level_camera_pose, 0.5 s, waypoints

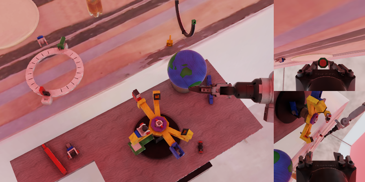R 164 761 398, -98 15 11, -19 -85 -50, 62. L -573 822 459, -8 39 92, -99 -9 -5, 30. Camera 882, 0 89 46, 100 0 0
R541690349402515511481415450062 L357706365492539592401491495030

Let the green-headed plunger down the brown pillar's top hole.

R541690349402516510481415450062 L394693357516554583419459542000
